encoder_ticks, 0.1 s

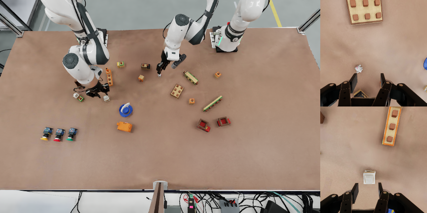R joints 67 13 -44 -143 21 153 162, 442 -364 74, 1 0 -100, -40 92 -1, 46. L joints -106 20 39 -134 -44 165 -81, 283 16 108, 15 -29 -95, 77 -56 29, 53. Camera 826 28 928, -33 -2 -94, 0 100 -2
2806,2200,1549,420,2288,3790,3895,46,839,2281,2494,518,1550,3930,1128,53

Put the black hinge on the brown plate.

2806,2200,1549,420,2288,3790,3895,46,793,2346,2517,593,1565,3863,965,53
